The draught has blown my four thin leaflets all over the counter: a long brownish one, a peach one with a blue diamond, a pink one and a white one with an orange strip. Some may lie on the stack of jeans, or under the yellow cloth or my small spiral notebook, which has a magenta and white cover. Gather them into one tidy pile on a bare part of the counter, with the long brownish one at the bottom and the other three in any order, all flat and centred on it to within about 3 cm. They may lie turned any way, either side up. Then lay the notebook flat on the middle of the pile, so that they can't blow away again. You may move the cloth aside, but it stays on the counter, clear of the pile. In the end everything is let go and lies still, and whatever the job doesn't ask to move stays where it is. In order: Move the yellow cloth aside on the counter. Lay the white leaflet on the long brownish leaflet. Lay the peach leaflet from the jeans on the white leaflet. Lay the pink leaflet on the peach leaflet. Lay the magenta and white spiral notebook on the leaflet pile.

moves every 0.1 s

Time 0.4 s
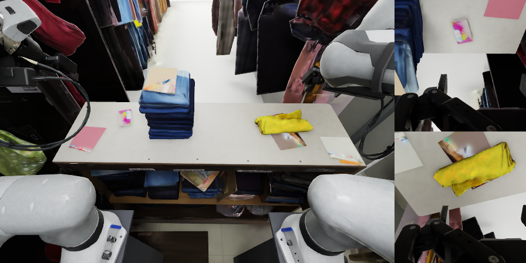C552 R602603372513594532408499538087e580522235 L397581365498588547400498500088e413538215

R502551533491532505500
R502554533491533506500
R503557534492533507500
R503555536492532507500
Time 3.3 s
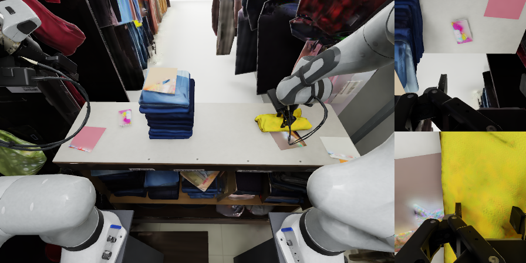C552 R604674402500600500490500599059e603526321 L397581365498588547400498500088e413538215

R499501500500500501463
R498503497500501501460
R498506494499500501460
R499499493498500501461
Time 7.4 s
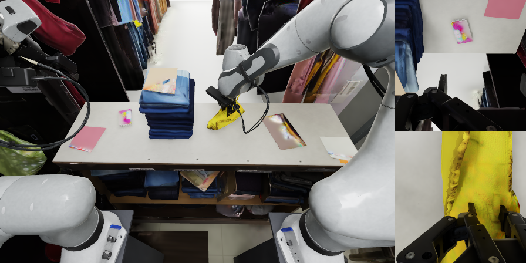C552 R534668412500600499435500576029e582533331 L397581365498588547400498500088e413538215

R500503501
R499502501
R499502500
R499502500
R499503500
R500502500
hold
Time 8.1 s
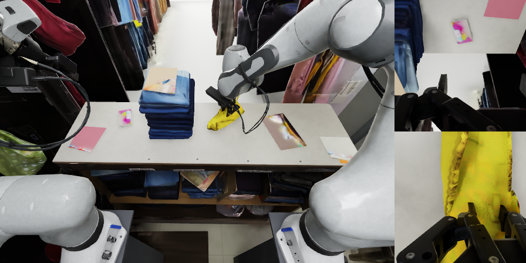C552 R534669413500600500435500576029e582533331 L397581365498588547400498500088e413538215

hold
R500500500500499500526
R500499500500499500526
R500498500500500500540
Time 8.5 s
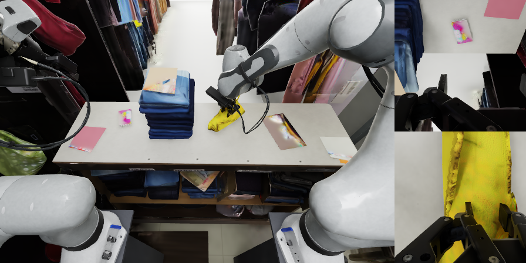C552 R534669413500600500435500576040e582533331 L397581365498588547400498500088e413538215

R500496500500500500539
R500483500500500500531
R500471499500500500522
R506462496499500500511
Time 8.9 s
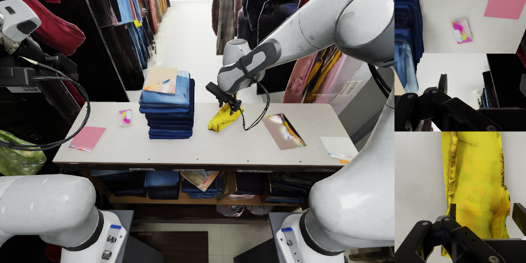C552 R535661413500600500435500576073e582529327 L397581365498588547400498500088e413538215

R511464494
R518465492499499500495
R521463490
R513477491
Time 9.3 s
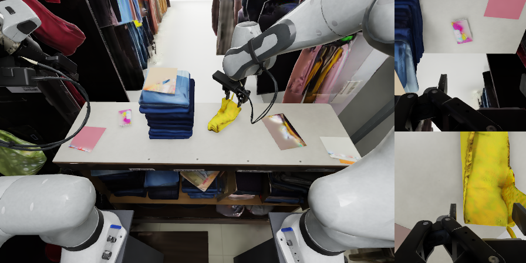C552 R542647411501600500435500576070e584523318 L397581365498588547400498500088e413538215

R504493495
R497505499
R499501501
R501497501
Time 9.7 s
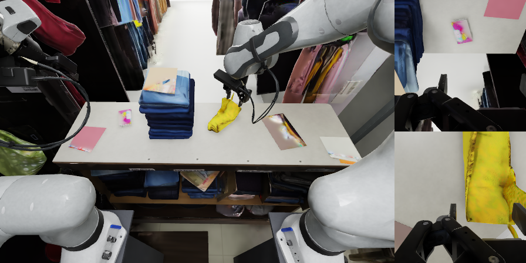C552 R542647410500600500435500576070e584522317 L397581365498588547400498500088e413538215

hold
hold
hold
R528500493500505500492
R556500488500510501492
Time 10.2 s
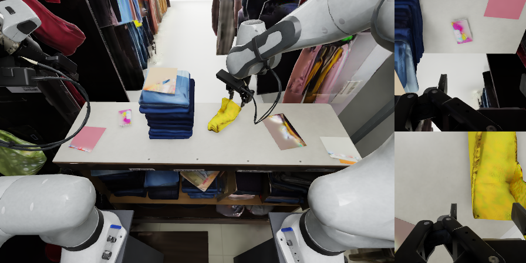C552 R549647409500600499439501579065e585520315 L397581365498588547400498500088e413538215

R572500485501511501486
R564500485501510501493
R559502485500510501487
R563502486500511501493
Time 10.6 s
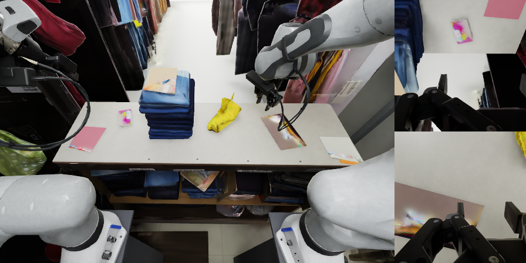C552 R578647403500600499453501588050e590516306 L397581365498588547400498500088e413538215

R565506486500511501486
R562508486500510501493
R561511486500510502487
R562513487500510501493
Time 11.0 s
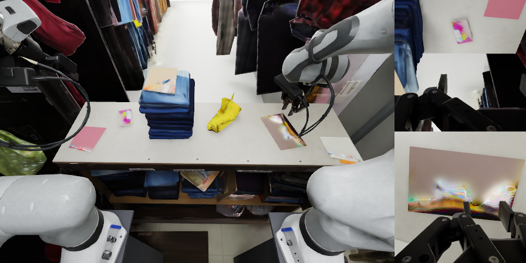C552 R606651397498600498468501595037e595516304 L397581365498588547400498500088e413538215

R561516488501510501485
R561519489501510501490
R562519488500510501486
R562518489500510501493
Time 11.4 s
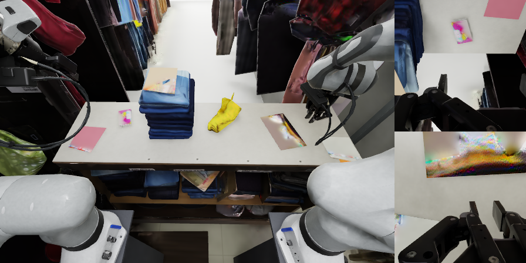C552 R632658391497600499483501599021e603518307 L397581365498588547400498500088e413538215

R562518490500510501486
R562519489501510501493
R556517491501509501487
R548514493500508501492
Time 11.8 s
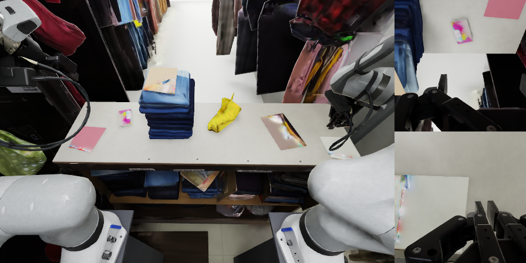C552 R657665386496600500497500600008e612523311 L397581365498588547400498500088e413538215

R531509497500505500493
R519505498500503500500
R506502500
R502501501
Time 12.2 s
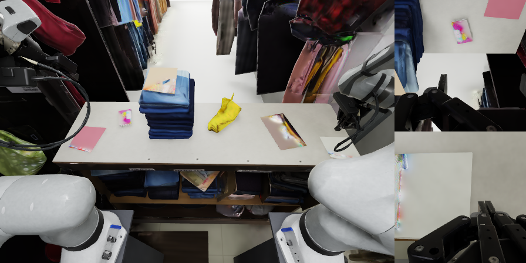C552 R664667385496600500501500600003e616525313 L397581365498588547400498500088e413538215

R500501502
hold
hold
hold
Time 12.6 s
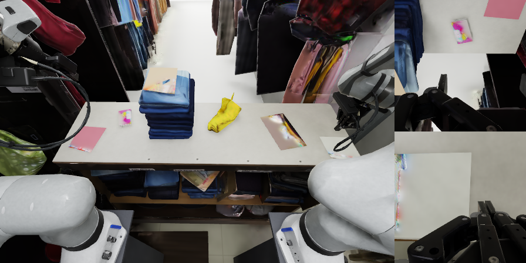C552 R664667386496600500502500600003e616525314 L397581365498588547400498500088e413538215

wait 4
R501508500
R502516500
R503519501500501500496
R502515501500502500514
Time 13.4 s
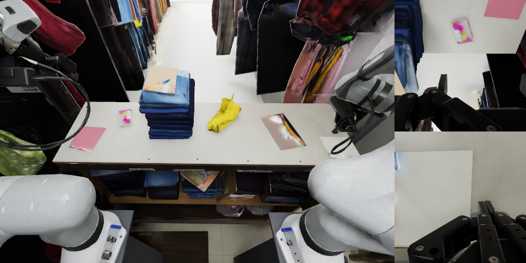C552 R665673386495600500502500600002e618528317 L397581365498588547400498500088e413538215

R501507501
R500504500
R500503500500500500492
R500503500500500500486
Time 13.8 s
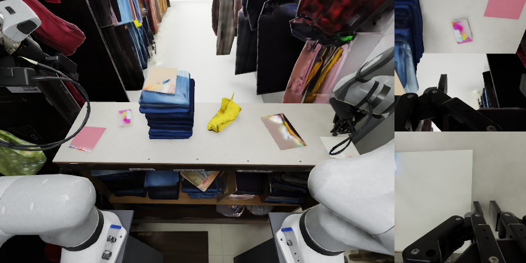C552 R665675386495600500503501600010e619529318 L397581365498588547400498500088e413538215

R500502501500500500489
R500502501
R500502500
R500503500
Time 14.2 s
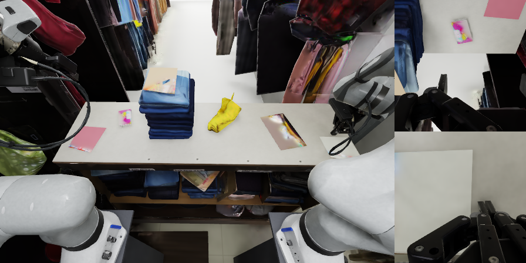C552 R665676386495600500503501600004e619529318 L397581365498588547400498500088e413538215

R500502500
R500502500
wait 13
R500500500
R500497500
R500498499
hold
R500499497
R499499496
R499499492
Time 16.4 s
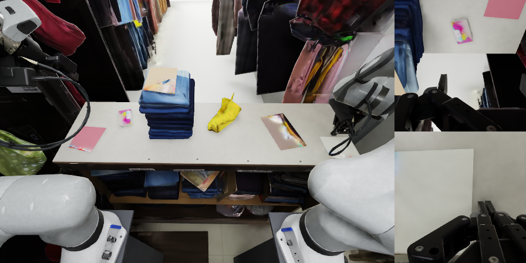C552 R665676385496600500503500600004e619529318 L397581365498588547400498500088e413538215

R500499489
R501499485500503500496
R501499482500504500514
R500499480500504500500
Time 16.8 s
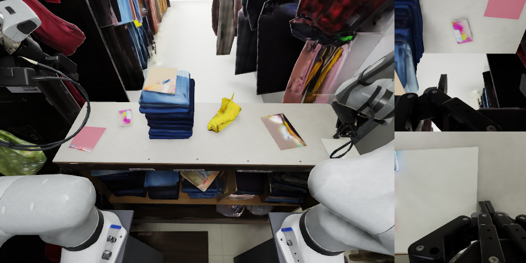C552 R666676380496600500507500600007e619528316 L397581365498588547400498500088e413538215

R499499481500504500500
R500499481500504500492
R500499482500503500486
R499499486500502500488
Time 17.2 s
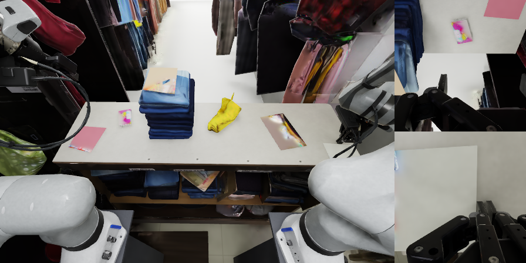C552 R666676373496600500512500599005e618526313 L397581365498588547400498500088e413538215

R499499491
R498497497
R499496498
R499485497
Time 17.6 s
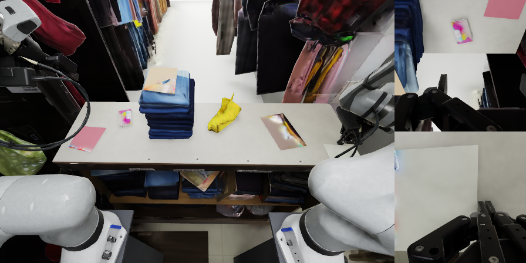C552 R666676372496600501512500599004e617525312 L397581365498588547400498500088e413538215

R499474495
R498469490
R498472485
R498486489
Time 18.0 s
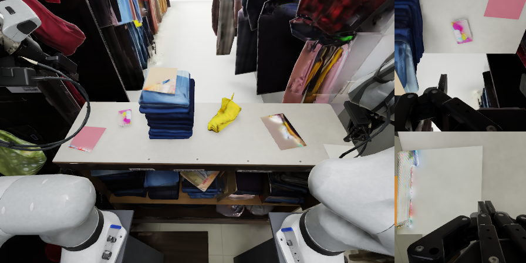C552 R666665368496600501513500599004e613520305 L397581365498588547400498500088e413538215

R499495495
hold
hold
R500498500
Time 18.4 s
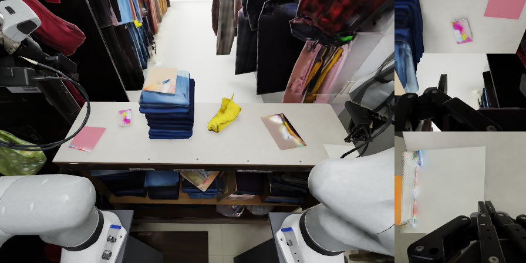C552 R666665368496600501512500599004e612519304 L397581365498588547400498500088e413538215

hold
hold
R495496492493491501514
R491494485486481501505
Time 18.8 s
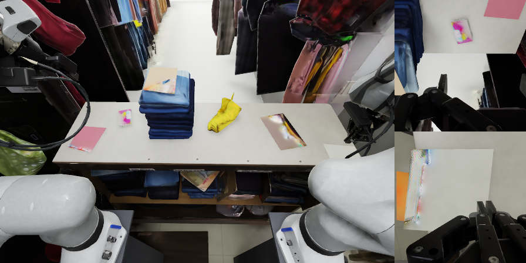C552 R665665366495600497506503600006e612519304 L397581365498588547400498500088e413538215

R492491483483479500508
R493492484484479498500
R492494482484478497509
R492494483485478496505
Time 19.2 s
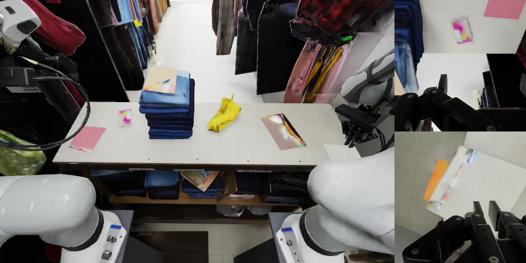C552 R661662358505595470471530591017e609519305 L397581365498588547400498500088e413538215

R492494483485478494509
R492496482486478493505
R491498482487478491508
R491499483488478490505
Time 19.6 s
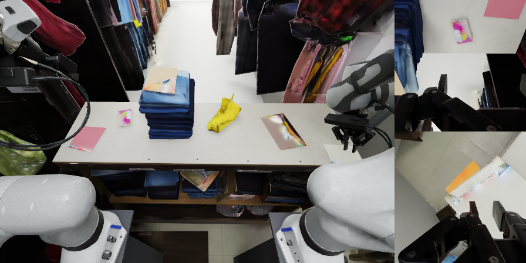C552 R658660351527586456448552568027e604518306 L397581365498588547400498500088e413538215

R492501483488478489509
R492502483489478488505
R492503484490478487508
R492503483492478487505
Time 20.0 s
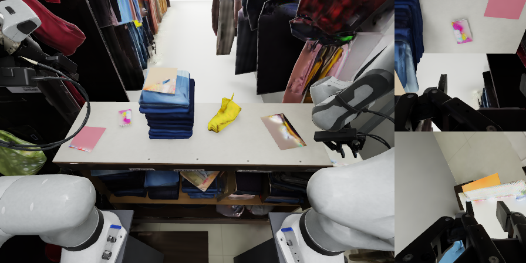C552 R654661344556571457441571539036e600517306 L397581365498588547400498500088e413538215

R492504484493478486510
R492504484494477485506
R491504484495477484510
R490505484496478484505
